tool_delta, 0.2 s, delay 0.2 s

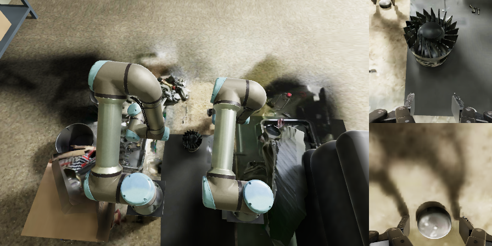R 266 1398 737, 17 98 -2, 7 1 100, 67. L -128 1239 578, 47 88 -3, -6 0 -100, 52. Camera 1413, 0 89 46, 100 0 0

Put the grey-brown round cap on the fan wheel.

R500500500500500500460 L500500500500500500501
